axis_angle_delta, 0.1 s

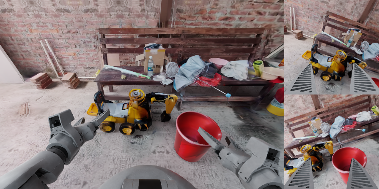R 346 -278 622, 92 -2 -38, -13 -95 -28, 119. L 407 252 662, 92 -1 -38, 12 -94 31, 119. Base. Camera 42 28 1059, 80 2 -60, 2 -100 0

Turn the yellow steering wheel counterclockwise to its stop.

right position: 0.0 0.0 0.0
left position: 0.0 0.0 0.0
base: 1.0 0.2 0.3
